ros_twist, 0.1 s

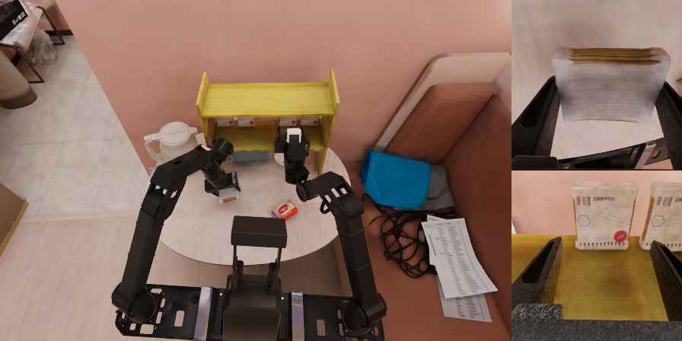R 544 -123 208, 100 4 0, 4 -100 0, 71. L 366 88 77, 8 -25 -96, 15 -95 26, 73. Camera -182 -47 1010, 57 4 -82, 4 -100 -2

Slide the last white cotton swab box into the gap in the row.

right_twist: {linear: {x: -0.148, y: -0.009, z: 0.017}, angular: {x: 0.03, y: 0.19, z: 0.00}}
right_gripper: {position: 0.071}
left_twist: {linear: {x: -0.006, y: -0.017, z: 0.042}, angular: {x: -0.29, y: -0.12, z: -0.04}}
left_gripper: {position: 0.032}
